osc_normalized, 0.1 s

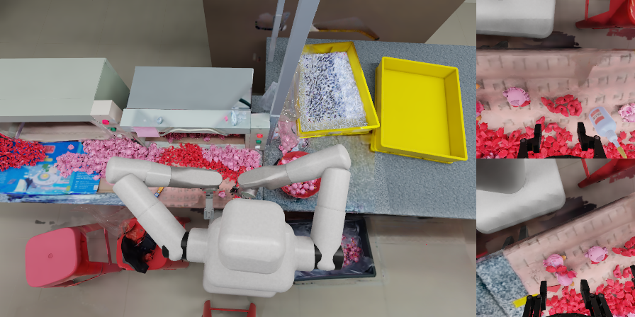R 233 48 85, 1 20 -98, 29 94 20, 45. L 263 190 78, 9 11 -99, -10 99 11, 49. Camera 21 40 1277, 32 2 -95, 6 -100 1

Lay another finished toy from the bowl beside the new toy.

done
